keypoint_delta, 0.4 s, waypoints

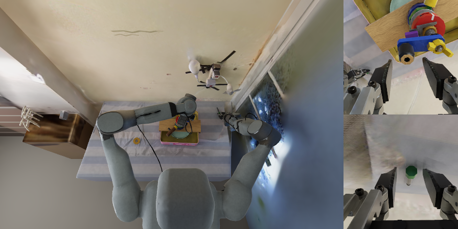R 392 1281 621, -15 76 63, -97 0 -24, 36. L 91 995 453, 12 96 26, -90 -1 44, 38. Camera 1293, -1 90 43, 100 1 0

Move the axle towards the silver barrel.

R499500499465501492536500510 L501500499495499504503499501
